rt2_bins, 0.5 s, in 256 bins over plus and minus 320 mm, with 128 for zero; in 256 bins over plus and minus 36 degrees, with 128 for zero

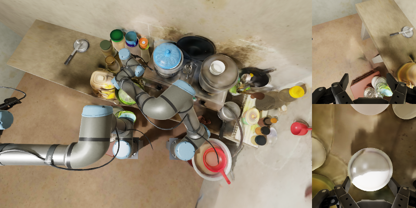R 588 198 39, 0 0 -100, -8 -100 0, 87. L 223 763 399, 35 19 -92, 71 -70 13, 88. Camera 73 -14 1192, 23 0 -97, 2 -100 0

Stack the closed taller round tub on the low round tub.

0 127 128 128 128 128 128 23 128 128 128 128 128 128 0
